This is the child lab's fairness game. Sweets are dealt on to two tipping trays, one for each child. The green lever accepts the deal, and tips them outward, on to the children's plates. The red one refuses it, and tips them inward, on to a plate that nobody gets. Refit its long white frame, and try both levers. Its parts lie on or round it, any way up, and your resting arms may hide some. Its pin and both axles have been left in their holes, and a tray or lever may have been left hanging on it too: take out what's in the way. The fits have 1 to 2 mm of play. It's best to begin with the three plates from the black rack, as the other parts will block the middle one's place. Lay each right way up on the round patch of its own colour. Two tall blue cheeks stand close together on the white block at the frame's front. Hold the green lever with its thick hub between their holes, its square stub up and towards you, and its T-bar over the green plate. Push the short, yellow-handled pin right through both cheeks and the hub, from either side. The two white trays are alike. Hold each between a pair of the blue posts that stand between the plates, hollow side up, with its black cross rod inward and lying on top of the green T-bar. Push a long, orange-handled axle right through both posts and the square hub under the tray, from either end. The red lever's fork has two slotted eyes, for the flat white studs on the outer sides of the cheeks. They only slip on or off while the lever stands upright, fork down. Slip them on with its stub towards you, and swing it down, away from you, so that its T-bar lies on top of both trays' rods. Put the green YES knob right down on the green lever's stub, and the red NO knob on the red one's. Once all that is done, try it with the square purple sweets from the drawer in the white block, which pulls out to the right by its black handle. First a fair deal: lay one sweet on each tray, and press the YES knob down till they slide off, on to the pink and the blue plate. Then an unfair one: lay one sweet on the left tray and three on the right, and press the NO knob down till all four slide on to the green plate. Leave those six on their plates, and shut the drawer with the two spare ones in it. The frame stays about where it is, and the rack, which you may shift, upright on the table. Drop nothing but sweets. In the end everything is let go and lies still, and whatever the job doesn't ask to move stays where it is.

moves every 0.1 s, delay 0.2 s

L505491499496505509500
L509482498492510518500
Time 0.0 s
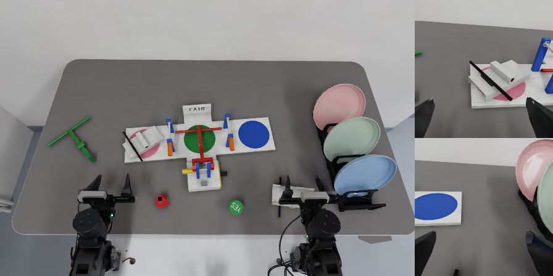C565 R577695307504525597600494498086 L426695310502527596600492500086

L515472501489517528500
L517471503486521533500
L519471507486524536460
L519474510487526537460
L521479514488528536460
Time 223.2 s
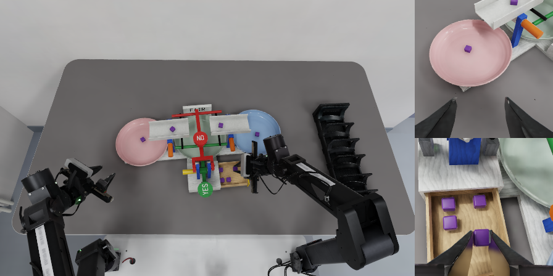C565 R526712319436575517508484598015 L425684310537565567587501451044

R499449509498499499490
R496459528494497499490
R493475544491495499490
R492492554490493499490
R491495555490493500490
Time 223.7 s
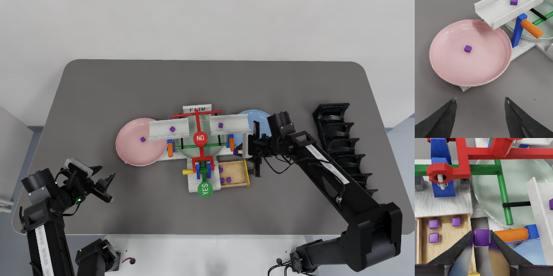C565 R524691333435575514505486599015 L425684310537565567587501451044

R491498548491494501490
R492500540491495501490
R496514519493496500490
R500527502495498500490
R500528496496499499490
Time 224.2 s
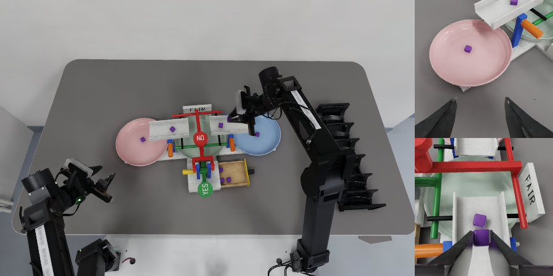C565 R520689357433574502497494600015 L425684310537565567587501451044

R499522499
R499513500500500500514
R500510499499500500512
R500506499499500500509
R500504499
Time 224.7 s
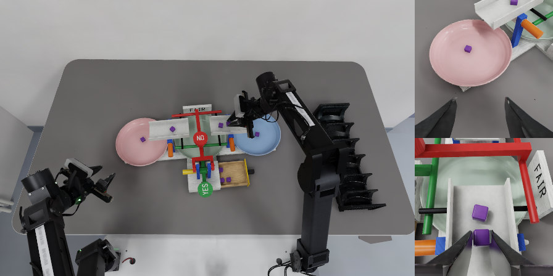C565 R521696355433575500496497600026 L425684310537565567587501451044

R500504499
R500504499
R500504499
R500504499
R500503499
R500502500
hold
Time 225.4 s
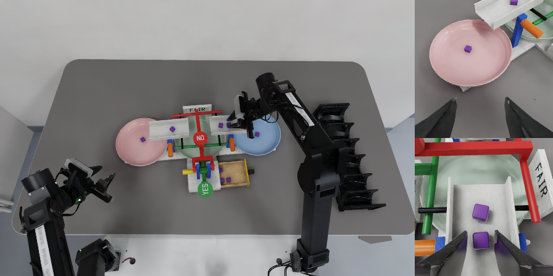C565 R521697355433574499496498600026 L425684310537565567587501451044

hold
hold
hold
R500488500
R500477499
R503478485
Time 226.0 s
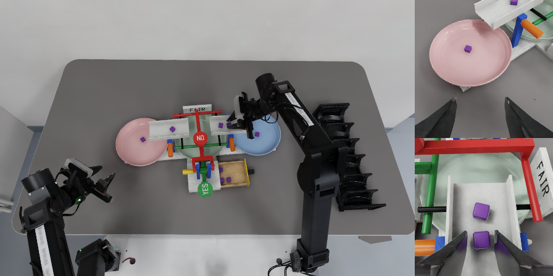C565 R520696355433574499496498600026 L425684310537565567587501451044

R505487470499501499500
R508496453499502499500
R509501444501503499500
R510504440501503498500
R511504441502504498500
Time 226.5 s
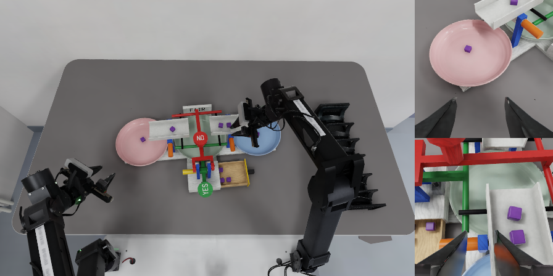C565 R523691338433575498498501600026 L425684310537565567587501451044

R510513444502504498500
R510521447501504498500
R506536468501503499500
R504546486
R501540499503501499500
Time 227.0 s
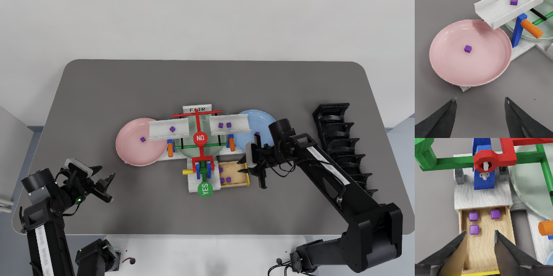C565 R527700311435576500502502600026 L425684310537565567587501451044

R500528503503501499500
R500513505503501500500
R500505502
hold
hold
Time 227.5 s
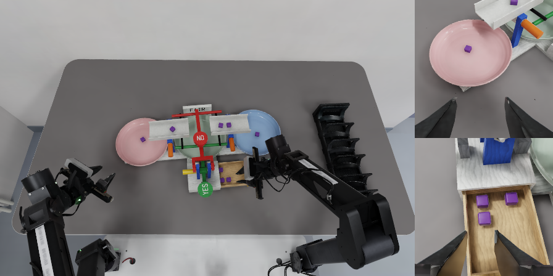C565 R527712311435576502503500600026 L425684310537565567587501451044

hold
hold
hold
hold
hold
hold
